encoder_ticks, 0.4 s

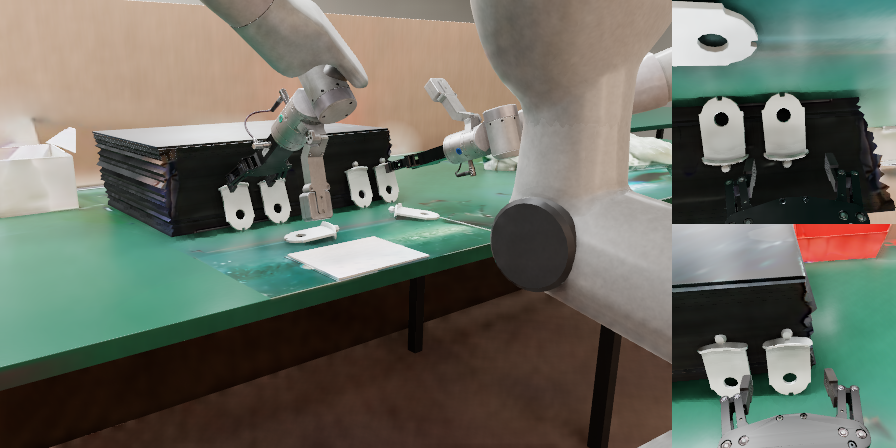R joints 11 49 -50 -97 55 -6 -36, 519 -250 88, 94 2 -33, 2 -100 0, 70. L joints -84 26 127 -100 62 23 -58, 515 116 96, 78 2 -63, -3 100 0, 70. Camera -354 625 276, 76 -60 -25, -62 -78 0
2176,2605,1477,942,2670,1980,1636,70,1091,2348,3489,910,2753,2307,1387,70

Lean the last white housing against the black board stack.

2177,2701,1489,817,2753,2127,1633,70,1104,2351,3381,863,2612,2333,1299,70
